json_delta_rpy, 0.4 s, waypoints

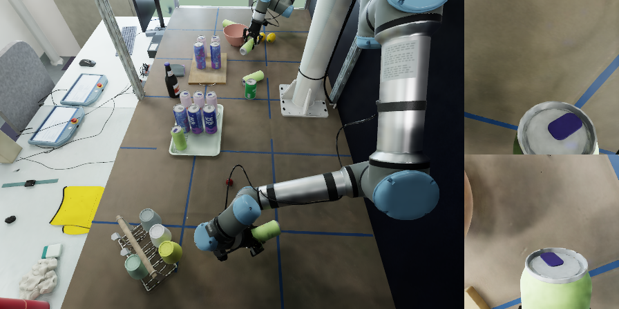R 317 -427 92, 27 18 -95, -85 51 -14, 58. L 291 850 90, -54 -26 -80, 42 -91 0, 58. Camera 379 1110 1009, 2 -57 -82, -100 -3 -1

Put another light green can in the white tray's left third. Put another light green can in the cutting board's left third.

{"right": {"position": {"x": 40.5, "y": 85.6, "z": 46.8}, "rotation": {"roll": -16.2, "pitch": 11.0, "yaw": 21.6}, "grip": 0.21}, "left": {"position": {"x": 70.5, "y": -107.2, "z": 42.5}, "rotation": {"roll": 5.4, "pitch": -12.1, "yaw": -7.6}, "grip": 0.20}}
